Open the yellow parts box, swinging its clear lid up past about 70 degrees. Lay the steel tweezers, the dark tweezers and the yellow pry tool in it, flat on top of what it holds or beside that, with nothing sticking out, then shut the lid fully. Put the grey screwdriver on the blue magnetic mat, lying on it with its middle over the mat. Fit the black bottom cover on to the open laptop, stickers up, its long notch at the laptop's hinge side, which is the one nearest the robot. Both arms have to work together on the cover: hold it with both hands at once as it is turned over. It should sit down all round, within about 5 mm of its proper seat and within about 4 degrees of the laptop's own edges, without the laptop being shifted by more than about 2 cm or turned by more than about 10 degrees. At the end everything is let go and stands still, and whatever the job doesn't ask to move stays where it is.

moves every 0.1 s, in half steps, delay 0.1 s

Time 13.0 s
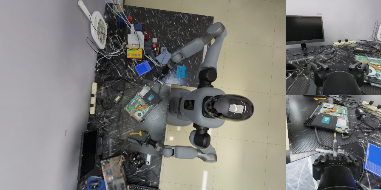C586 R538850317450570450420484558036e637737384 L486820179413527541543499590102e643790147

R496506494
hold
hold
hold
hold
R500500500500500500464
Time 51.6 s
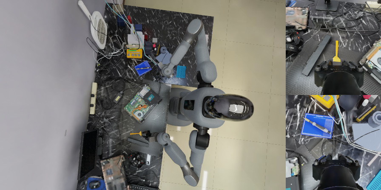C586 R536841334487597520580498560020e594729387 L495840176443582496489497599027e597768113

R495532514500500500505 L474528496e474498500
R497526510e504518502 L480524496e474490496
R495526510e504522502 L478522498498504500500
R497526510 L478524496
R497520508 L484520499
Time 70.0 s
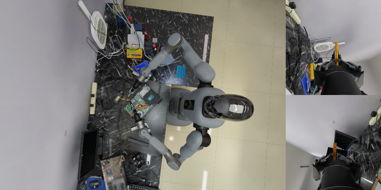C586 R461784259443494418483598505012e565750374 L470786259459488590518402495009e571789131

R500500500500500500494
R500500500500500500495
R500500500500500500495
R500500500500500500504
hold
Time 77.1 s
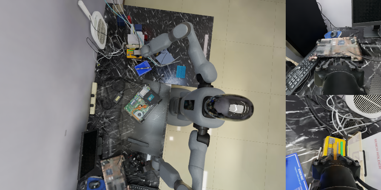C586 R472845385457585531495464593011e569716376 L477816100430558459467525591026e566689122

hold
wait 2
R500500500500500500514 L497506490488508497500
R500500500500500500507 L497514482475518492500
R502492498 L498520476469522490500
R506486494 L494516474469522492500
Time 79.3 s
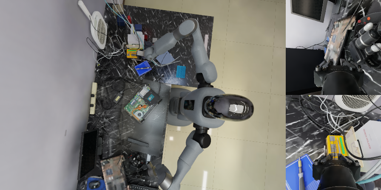C586 R481834378459585534517471594018e577709378 L472832081416542466535590525026e541712128

R511488489496512504500 L490520477471520492500
R513490487496512504500 L480524481479516494500
R511490487496510504500 L477526484488508497500e500534494
R509492491496506502500 L479520492494506498500e503524492
R506494494498504502500 L485516491
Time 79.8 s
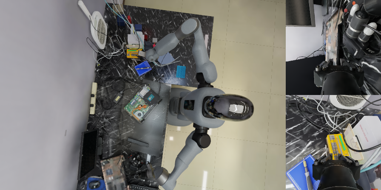C586 R484832374459585535528475593018e580709380 L468838077414541470542591502026e538722129

R504494498498506502500 L485516493
R504496496 L486514497
R502496498 L490512497
R504496498498504500500 L492510497
R504496500 L494510496
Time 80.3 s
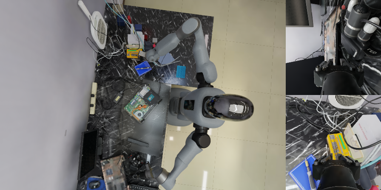C586 R485831374460585535531477592018e581709380 L465841076414541470542591502026e537726128

R500496500 L494510496
R502498500500502502500 L492510497
L494508498
L498504500
Le508500493
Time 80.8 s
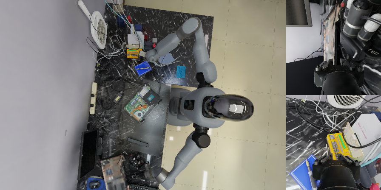C586 R485830373460585535532477592018e581709380 L463842075414540470542591501026e537727128

Le508500493
hold
hold
hold
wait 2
R479486510494514504482 L481504493498498500500
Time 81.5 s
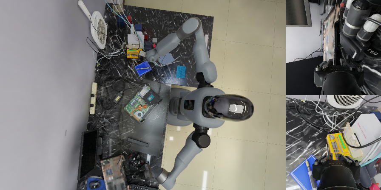C586 R485830373460584535532477592018e581710380 L463843075414541470542591502026e538728128

R456474522491526509482 L463508485496498500500
R438464529491528513491 L459508485
R440466531491528513500 L465508485
R442468533491528511500 L471512486
R444468530491528511500e480520498 L469512488e506520496
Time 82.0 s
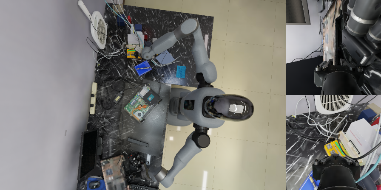C586 R474824379461585537554489583000e578710379 L456845072414540468542591501026e536732129

R447472536493524511500e486526501 L481506493e509512491
R455480540493520509500 L495498492
R466490553496514504500 L502502496
R470494556498510504500
R479500564e503532508
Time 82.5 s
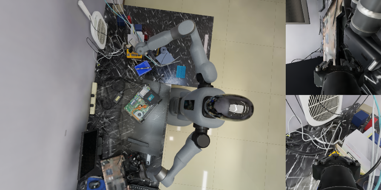C586 R463818389462584539568498573000e574714378 L452846071414540469542591501026e537734128

R483504568e505538512
R492522551
R494534529
R500536496504502502500
R502530478509504507500
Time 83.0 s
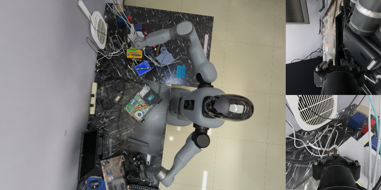C586 R460823401461583541571498571000e573720379 L452846071414540469542591501026e537734128

R509528455511504509500e500526504 Le509496491
R514526445511504509500e498528502 Le509496491
R519528436504502506500
R525530440
R528534446
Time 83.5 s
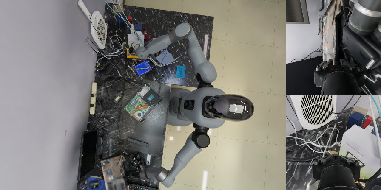C586 R463828391457577548574498568000e572724379 L453846071414540468542591501026e538734127

R532540449
R535548455
R531550461e500530502
R526544474e500530502
R521540480
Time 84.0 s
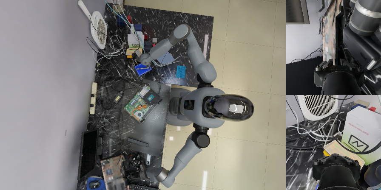C586 R470838381457576548573498568000e572728379 L453846071414540469542591501026e538734127

R511528489
R505524490
R502514494
R500506498
R501482492 Le508496493
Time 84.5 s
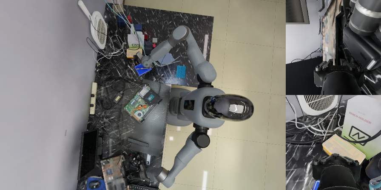C586 R473843379458577548573498568000e571731379 L453846071414540469542591501026e539734127

R505466484 Le510496493
R504462480
R503478488
R503484490e510504505
R505482492e512504505
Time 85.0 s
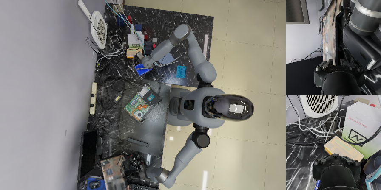C586 R474836376458577548573498568000e573729380 L453846071414540469542591501026e539734126

R503484488
R503486490
R501486492
R502488494
R502490494
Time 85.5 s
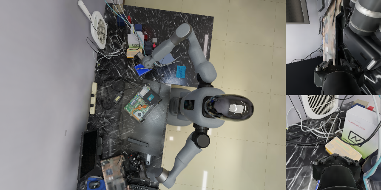C586 R474833374457577548573498568000e575729381 L453846071414540469542591501026e539734126

R502490494
R502492494
R502496496
hold
hold
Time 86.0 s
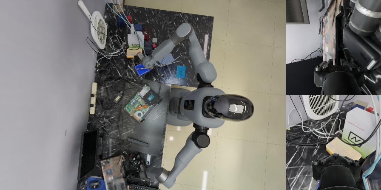C586 R475831373457577548573498568000e575728381 L453846071414540469542591501026e539734126

hold
L500500500500500500474
L500500500500500500474
L500500500500500500484
L500500500500500500489
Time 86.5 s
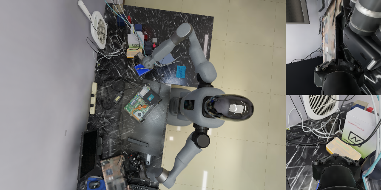C586 R475831373457577548573498568000e576728381 L453846071414540469542591501011e540733126

L500500500500500500489
L500500500500500500489
L500500500
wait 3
R497488486504490504540 L504472502
R496478472507480510540 L508446501
R499478462507476510540 L506434504504498496490
R501478464507478510540 L507440513507500491490
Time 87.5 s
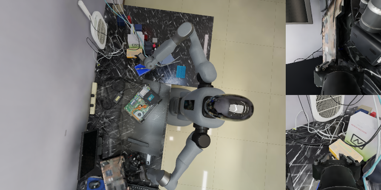C586 R474827369448572546565498576040e578727382 L454838071415542469544590501011e542724125

R497476462507478510540 L502438522511502487490
R497478462509478509531 L502442528513504481490e521402512
R497478462509476509516 L497434532514506479490e518400523
R499478462507476510506e529510510 L498436530516504477490
R499476466507478510500e531512512 L498434528514504477490
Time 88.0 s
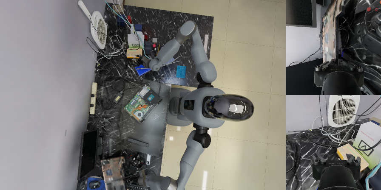C586 R472821360434564540550497587083e582726384 L455825076423559476559580508011e546703127

R501478462507478510500 L498434528514504477490
R499478462507476510500 L498436528514504479490
R501480464507476510500 L496436530514504479490
R499478466509478509500 L494436531512504479490
R499480464509478507500 L490434531511506481490e518460519
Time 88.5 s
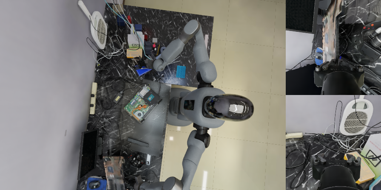C586 R471814350421554528529493596084e590728386 L457810086441580489578560517011e549684137

R497478462507478510500 L493438533511504481490e517468515
R499476466507478510500 L493440535511504481490
R499478466509478509500e529510506 L491440541509506483490
R499476466509478509500e529510506 L493442541509504483490
R499480464507478508500 L497448544509504481490
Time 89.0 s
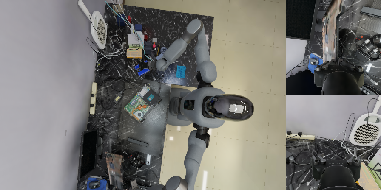C586 R470807340412545514509487599084e595728387 L459798095458591499589541519011e551677142

R499478466507476510500 L495448544507504483490
R497476466509476509500 L498452548507504483490
R499478468509478509500 L500454550507504483490e503490510
R497476466507478510500 L500458550505504484490e501492510
R497478468507478510500 L500458552505504486490
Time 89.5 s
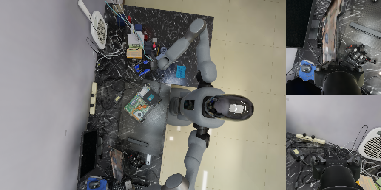C586 R470801332407537499491480598084e600729388 L461789107475597506595524518011e550674146

R496474468509478511500 L502458554505504484490
R498476470509478509500 L504462554505502482490
R499486484504488506500 L496476530503502492490
R497488488502490506500 L496478526504502494490
R496486480504486506500 L506478532503502490490
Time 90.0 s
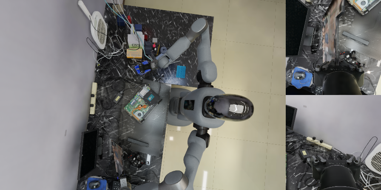C586 R470795323406530484475473593084e603729388 L464781119490599512598508517011e548672151

R497486482504488506500e508510501 L499476536503504490490
R497490490502494504500e508510501 L496484520
R500496494502494502500 L497490512500500498490
R499494490504492504500 L501488516502500496490
R497492492504494504500 L500486520502502494490
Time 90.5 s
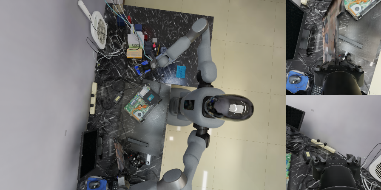C586 R469793320407528477469468590084e604730388 L465777125497599514599501516011e546672153

R499494492502494502500 L497490514
R499494492500494502500 L497490512502500498490
R498494496500496504500 L499492514
R498494496502496504500 L497492510500500498490
R500496494502496502500 L499492512500502496490
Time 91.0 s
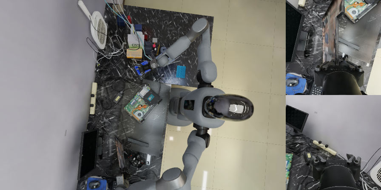C586 R469791318407526473466466588084e604729388 L465775128500599514599498516011e545672154

R500498494 L497492512
L496496506
L496498502
L498498502
L498498502
L496498502
L498498502
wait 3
R497494486505498508500 L496490526506502504490
R494486474509498515500 L494482555513504507490
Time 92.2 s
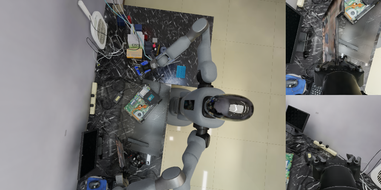C586 R469790317407524473465465587084e603729388 L465774130501599515599497515011e545672155

R495490466509498515500 L495478567517506509490
R495490464509498515500 L497480566517506509490
R495490466509498515500 L497480566515504509490
R497490464509498515500 L499480566515506509490
R497490466509498515500 L499480566515506507490
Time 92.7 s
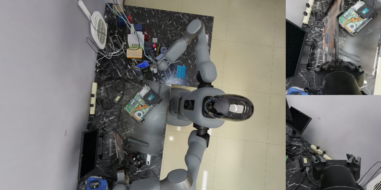C586 R466785309404510473472450582084e593730387 L463767148493595529599504510011e552668154

R495490464509498515500 L497482566515506507490
R495490466509500515500 L497482566515506509490e527494482
R494492468511500517500e465522491 L499480566515506509490e528496478
R494492468511498517500e469524490 L499480566517504509490
R494492472509500515500 L497480568517504509490
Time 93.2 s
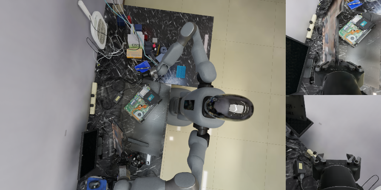C586 R465781300404497472480439576084e583733384 L462762165487590542599511507011e558665151

R494488470509500515500 L497480566515506507490
R494488468511500517500 L499480566515506507490
R492488471511500517500 L497478566515506509490
R492490469509498515500 L497478566517506509490
R492488471509500515500 L497480568517506509490e514508477
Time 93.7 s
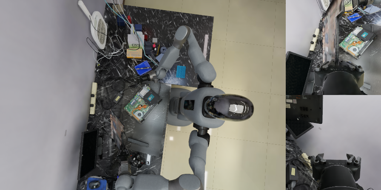C586 R464777293405486471489430571084e575736381 L461756179483583553598517505011e561665149

R492488471511500517500e473524484 L499480566515506509490e514508477
R492488469511500517500e475526484 L499478568515506509490
R490488475509500517500 L497478568515504509490
R492486471509500517500 L499478566517506509490
R492488473511500517500 L499478568517506509490
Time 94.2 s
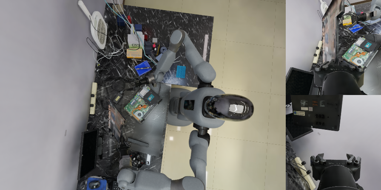C586 R461773284409473468502422563084e566741376 L459750198479573565597526503011e563666146

R494488468511498517500 L497478566515506509490
R492488473509500517500 L499478568515506509490e499514482
R492488473509500517500 L499478566517506509490e496516480
R492488471511500517500e483524483 L501480566517506507490
R490486471511500517500e487528485 L499480568515506509490
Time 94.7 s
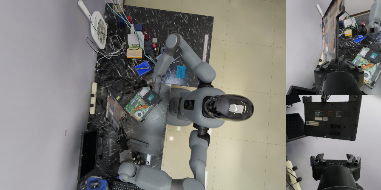C586 R460769275415461463514417555084e559744371 L458744214476561575594533503011e563668143

R490488473509502515500 L497480566515506509490
R492486473509502517500 L499480566515506507490
R494486470509500517500 L499480566515506507490e485518489
R492486473509500517500 L499478568517506509490e483520487
R492486473511500517500e489524485 L499478566517506509490
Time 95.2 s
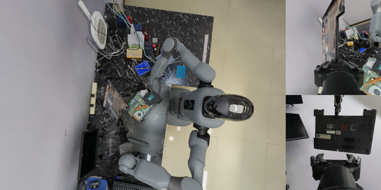C586 R458765268422452459527416547084e554748366 L457738231475549583591540504011e560670143

R490488471511500517500e493528487 L501480566515506509490
R488488475509500517500 L499478566515506509490
R490486473509500517500 L499478566515506507490
R490484473509500517500 L499478566515506507490e472522496
R495490484507500511500e495516490 L501488540510504505490e483522487
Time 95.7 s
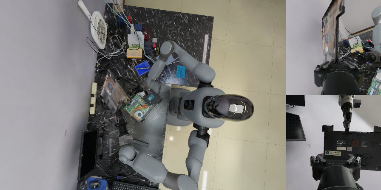C586 R457761259431445453540417540084e550752361 L456732248476536590588547505011e554672144

R495492486505502510500e502518494 L501490532510502503490
R493494489505502510500 L497486538510502505490
R495490482507500510500 L501486544508504505490
R495492492505502508500 L502492526506504504490e487520491
R498496494502500506500e502514498 L501492518506502504490e487524483
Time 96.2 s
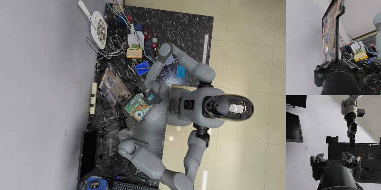C586 R456759256436441451546419536084e548754359 L456729256477529593586550506011e550675144

R497496492502500506500e504516498 L495490516506500504490
R496496496502502504500 L500490522504502502490
R496496494502502504500 L502494520504502502490
R498498494502500504500 L497492514e489518491
R498496496 L499492512504502502490e491522487
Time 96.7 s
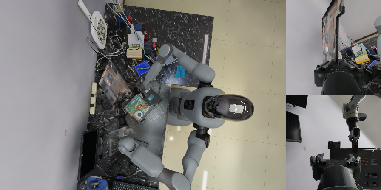C586 R455758254438440449549420534084e548755358 L456728260477526594586551507011e548678144

R498496496502500504500 L499492510506502502490
R500496494e502512498 L497492510
R500496496500500504500e504514500 L497492508504500504490
L496494504
R498500504 Le497510492
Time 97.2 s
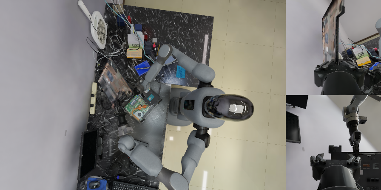C586 R455758252440439448551421533084e548757357 L455727262477523595585552508011e546680143

Le499510492
hold
hold
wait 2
R485486489502500500500
R468472478504498500500
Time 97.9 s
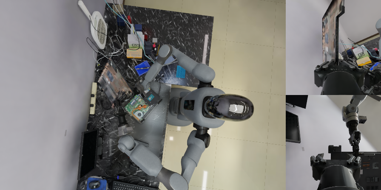C586 R455757252440439448551421533084e547756356 L455727262477523595585552508011e546681142

R464460475504498502500
R466462479504500502500
R472472480
R477476482
R478480482
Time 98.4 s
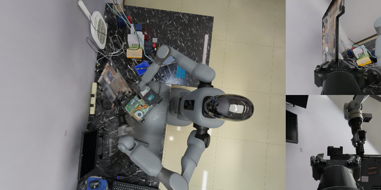C586 R447749246440441446551420531084e543752353 L455727262477522595585552508011e546681142

R481480483
R487488491
R496496496
hold
hold
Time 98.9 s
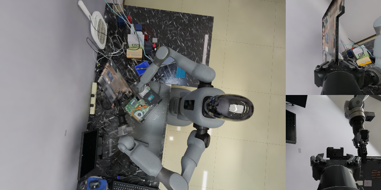C586 R444747244440440446551420531084e541752351 L455727262477522595585552508011e546681142

hold
R498500500502500500460
R498500500500500500460
R500500500500500500460
R500500500500500500460
R500500500500500500460
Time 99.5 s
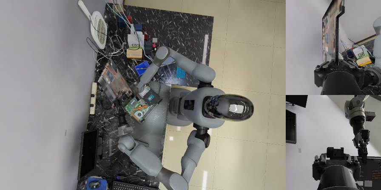C586 R444747244440441446551420531064e542751351 L455727262477522595585553508011e546682142

R500500500500500500460
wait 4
R508512501509496487490 L498502496509498487490
R514526503518494475490 L495506490518496475490
R520530504522494470490 L495510490520496470490
R523528506522494470490 L495510490520496470490
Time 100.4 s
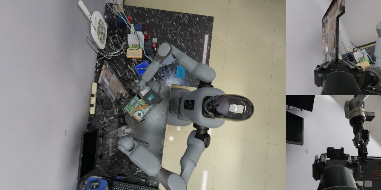C586 R446751244435456439538411524064e545744358 L454728260477516596591538516011e544686139

R523526506522494472490 L495510490520496472490e490542477
R523526506522496472490 L495512488520496472490e490542477
R523524506522496472490e537460537 L495514488522496470490
R523524508522494472490e537462533 L495514488522496472490
R521522508522494472490 L495516488522496472490
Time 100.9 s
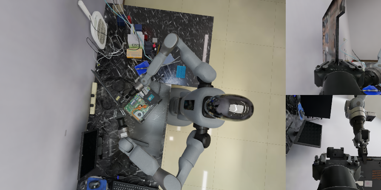C586 R452759245430488429512401506064e553731367 L451732257475503597596509525011e542696135

R521520508522494472490 L495516486522496472490
R521520510522494474490 L495520488522496474490
R521522512524494476490 L497522488524496474490
R519522513524494476490 L497526486524494474490
R519520511524494474490 L497526484524494474490
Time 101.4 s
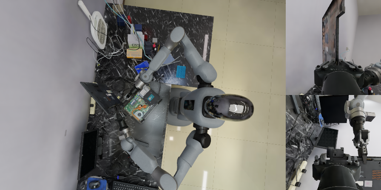C586 R457766247435520426487402485064e559720370 L449738253469490594593478529011e540705132

R517520511526494476490 L497528486526494476490
R515518513526494478490e502472494 L495528484526494476490
R515518511526494476490e495476488 L497532484526494476490
R515518509524494476490 L497532484526494476490
R513518509526492478490 L497534484526494476490
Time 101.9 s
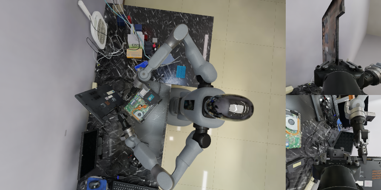C586 R462772250447549431468413464064e559712369 L448746249460478589585453526011e538714130

R511516511526492478490 L497534484526492478490
R511516509526492478490 L499538484526492478490
R511518509526492478490 L499540484526494476490
R509514507525494480490 L499538486522494478490e502552494
R504510506521494482490 L499532488519494482490e504546494
